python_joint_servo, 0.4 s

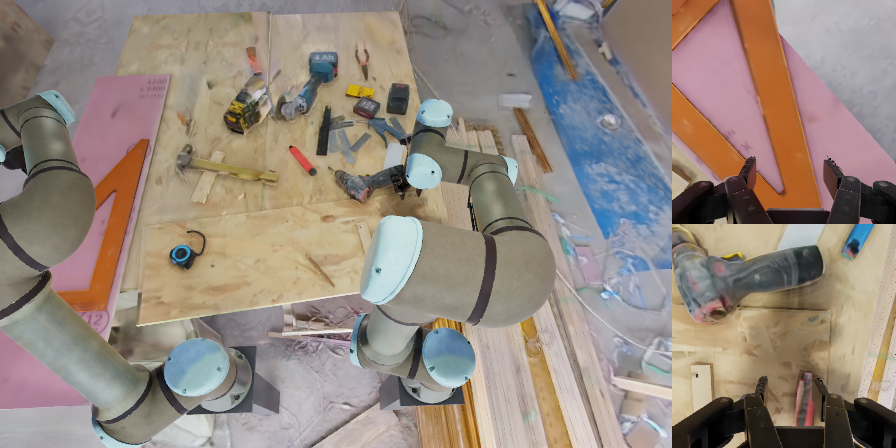R joints 74 -89 118 -119 -90 -205, 468 -260 124, 0 0 -100, 16 -99 0, 46. L joints 124 -60 73 -103 -91 76, 504 756 169, 0 0 -100, 67 74 0, 67. Camera -139 -20 1036, 49 -2 -87, -4 -100 0
right.servo_j([1.295, -1.549, 2.058, -2.081, -1.572, -3.575])
right.gripper.move(0.046)
left.servo_j([2.160, -1.045, 1.277, -1.801, -1.582, 1.334])
left.gripper.move(0.067)

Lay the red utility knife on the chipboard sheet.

right.servo_j([1.523, -1.230, 1.650, -1.994, -1.571, -3.521])
left.gripper.move(0.066)
